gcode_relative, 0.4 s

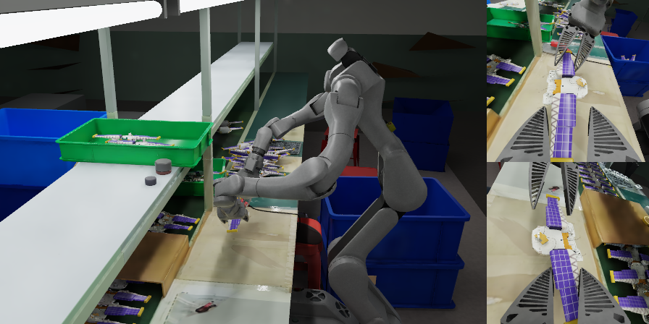R 407 -56 134, 29 58 -76, 96 -12 27, 48. L 385 100 152, 0 -74 -68, -99 -10 11, 77. Camera 104 1778 1013, 14 -93 -34, -99 -15 0

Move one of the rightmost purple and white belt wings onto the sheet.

T1 G91 G1 X0.2 Y0.1 Z0.4 A0.2 B0.0 C0.0 S5.9
T2 G91 G1 X0.0 Y-4.2 Z-10.6 A0.0 B0.0 C0.0 S78.7
